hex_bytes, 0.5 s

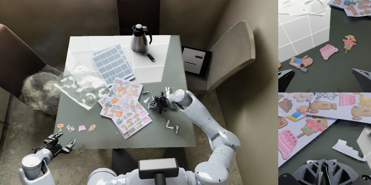R 65 1134 414, -71 70 10, 14 0 99, 3. L -425 1057 188, 28 70 65, 92 1 -40, 78. Camera 1146, -1 91 41, 100 1 0

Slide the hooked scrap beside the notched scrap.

87185C7A17637F48B0F7F800800800800800800002
